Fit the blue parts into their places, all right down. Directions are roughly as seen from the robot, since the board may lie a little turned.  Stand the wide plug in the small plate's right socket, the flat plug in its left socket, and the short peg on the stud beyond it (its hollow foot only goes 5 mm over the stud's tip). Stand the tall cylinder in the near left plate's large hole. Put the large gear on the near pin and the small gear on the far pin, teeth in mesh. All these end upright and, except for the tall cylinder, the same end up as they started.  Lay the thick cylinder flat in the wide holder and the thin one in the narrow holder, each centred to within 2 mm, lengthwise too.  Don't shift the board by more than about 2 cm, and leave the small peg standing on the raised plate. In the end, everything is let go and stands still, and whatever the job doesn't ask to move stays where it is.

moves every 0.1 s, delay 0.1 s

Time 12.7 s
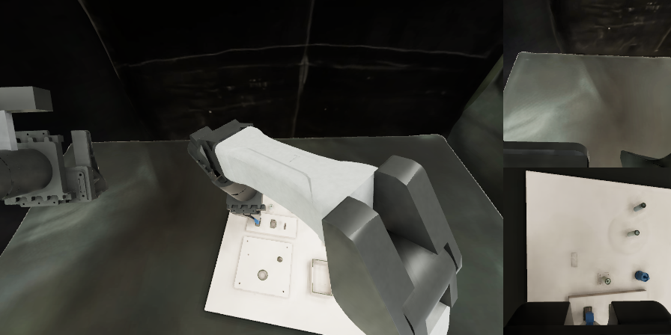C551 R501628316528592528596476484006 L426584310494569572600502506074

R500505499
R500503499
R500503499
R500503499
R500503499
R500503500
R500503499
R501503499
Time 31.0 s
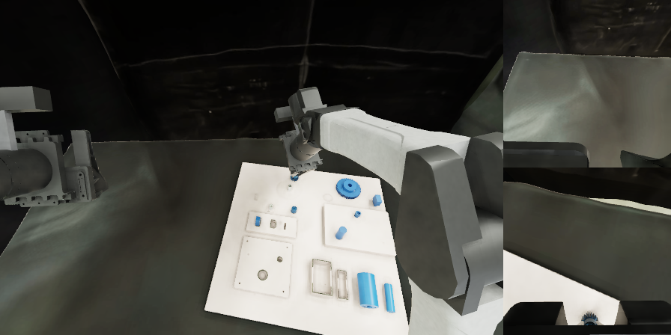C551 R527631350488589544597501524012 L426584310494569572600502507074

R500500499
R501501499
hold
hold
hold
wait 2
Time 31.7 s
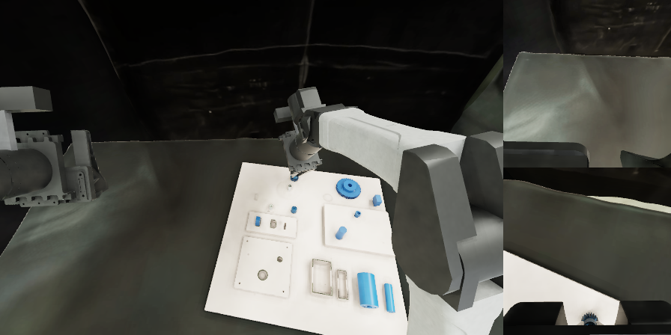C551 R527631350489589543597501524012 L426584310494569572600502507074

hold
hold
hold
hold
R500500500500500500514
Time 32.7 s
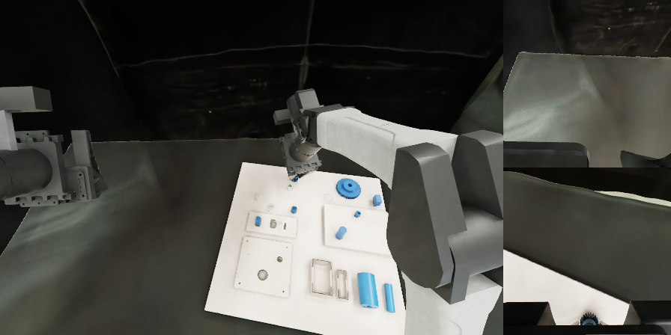C551 R527633349489591541597500524024 L426584310494569572600502507074

R498474498505500501500
R497467492505499501500
R496467478505497501500
R494467465505496501500
R494472461504495501500
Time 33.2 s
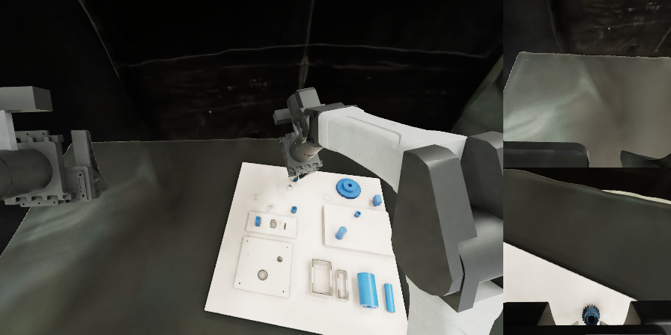C551 R527629344489591540597500526024 L426584310494569572600502507074

R494479465504495501505
R495485470503495501505
R497488472503495501500
R496487478504496501500
R495485484505496501500
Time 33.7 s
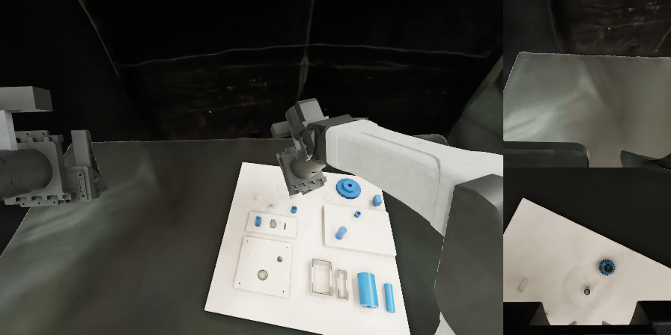C551 R526628330488592536595500530029 L426584310494569572600502507074

R495485488506496502500
R496487490506497502500
R497489491506498502500
R496488493507498502500
R495488495507498502500
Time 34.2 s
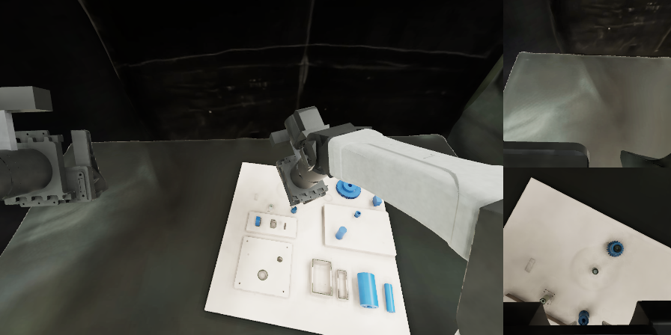C551 R525628324488593534595500532029 L426584310494569572600502507074

R495487496508498503500
R496487499508499503500
R497487502508499503500
R496486505508499503500
R496486505508499503500
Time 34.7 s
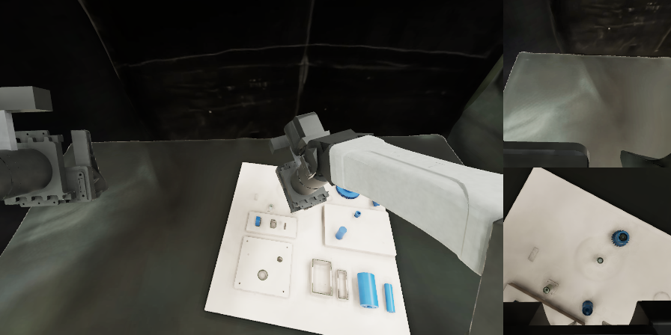C551 R525628322488593534594500533029 L426584310494569572600502507074

R496486505508499503500
R496486505508499503500
R496487505507499502500
R496491505505500502500
R498498503
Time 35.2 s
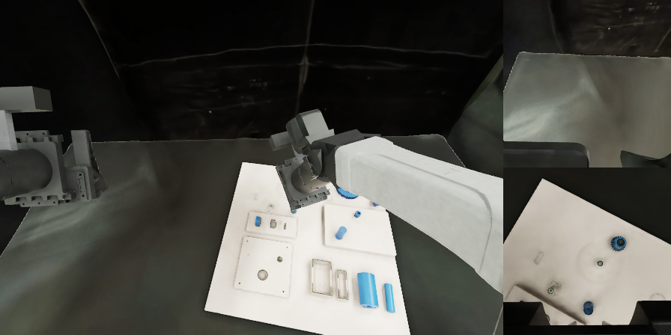C551 R524624323485590540594500534029 L426584310494569572600502507074

R500502500
R501503498
R501502498
R501501499
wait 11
R500508500
R500514502
R500518503
R500518503
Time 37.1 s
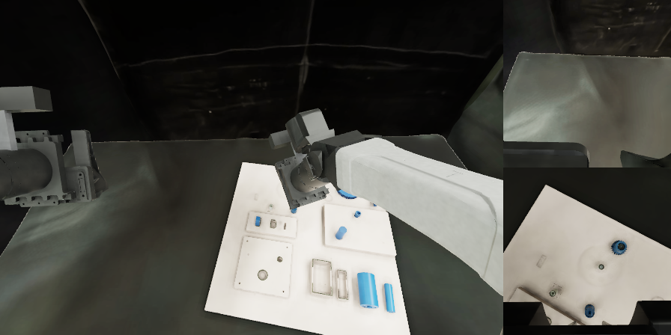C551 R524625323485590541594500534029 L426584310494569572600502507074

R499519504
R499518505
R499518506
R499519505
R499519505
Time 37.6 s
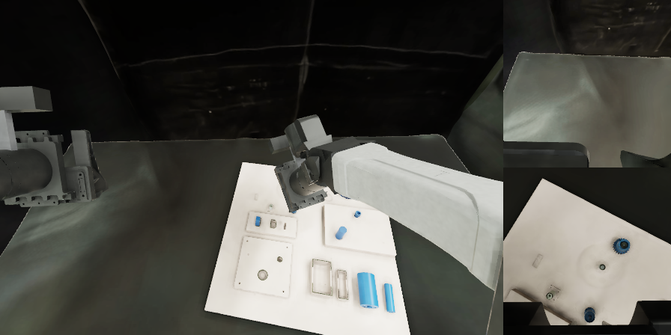C551 R524629323485590540594500534029 L426584310494569572600502507074

R500518505
R500515505
R500512505
R500511504
R500510504
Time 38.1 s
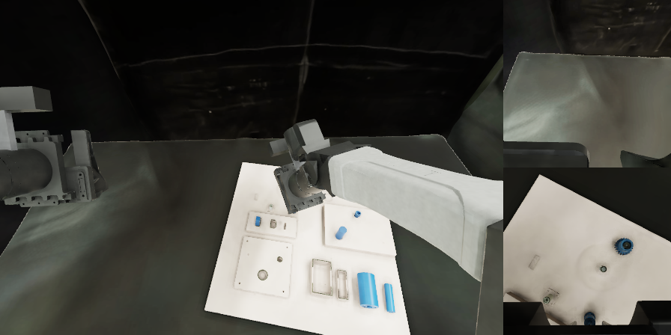C551 R524631324485590541594500534029 L426584310494569572600502507074

R500511503
R500511502
R501509501
R501505501
R500501502
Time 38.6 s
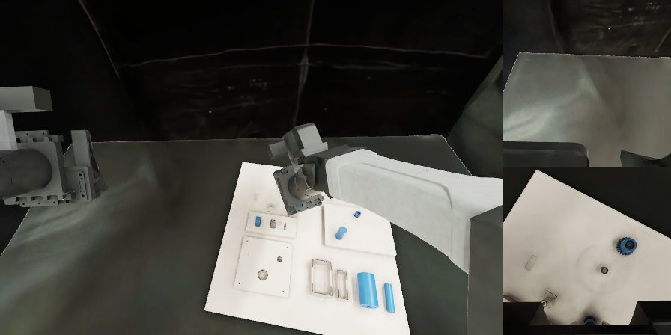C551 R524634324485591540594500534029 L426584310494569572600502507074

R500499503
hold
hold
hold
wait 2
R500500500500500500472
